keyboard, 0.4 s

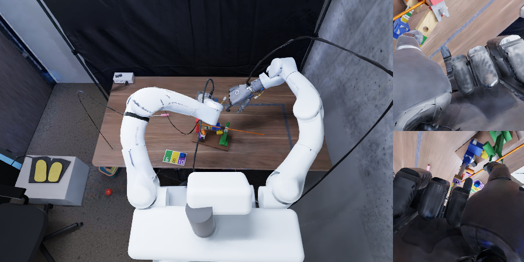R 178 1026 686, -5 100 3, 98 5 -17, 34, tips -54 -143 239, -49 -185 239, -25 -147 137, -3 -149 133, 15 -155 126. L 25 1029 686, -30 95 -5, -24 -2 97, 36, tips -74 144 228, -73 189 228, -35 153 129, -16 156 127, 5 164 120. Camera 1321, -2 88 48, 100 2 0

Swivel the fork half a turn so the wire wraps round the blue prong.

R> z2 L> a7 f22 s4 i2 z3
